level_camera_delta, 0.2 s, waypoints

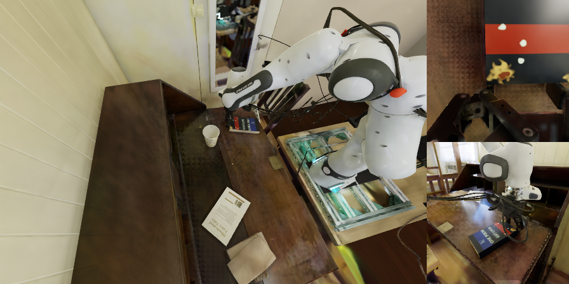R 95 747 608, -8 99 -10, 1 -10 -99, 67. Camera 746, 1 85 52, 100 -1 0

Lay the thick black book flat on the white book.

R558496483500493503500
